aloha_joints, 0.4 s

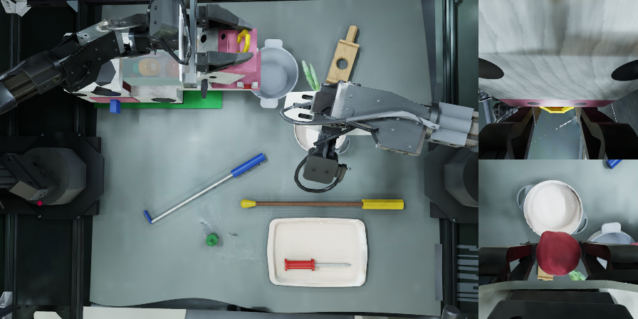R joints -15 4 7 -5 81 -92, 119 -120 175, 8 -6 -100, 21 98 -4, 46. L joints 44 1 30 -112 48 126, 224 22 270, -1 -100 -9, 100 -1 -1, 39. Camera 9 3 859, 3 5 -100, 0 -100 -5
[0.771, 0.025, 0.525, -1.957, 0.836, 2.199, 0.64, -0.266, 0.062, 0.120, -0.091, 1.410, -1.597, 0.74]

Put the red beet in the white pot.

[0.771, 0.025, 0.525, -1.957, 0.836, 2.199, 0.54, -0.059, 0.080, 0.232, -0.396, 1.393, -1.315, 0.62]
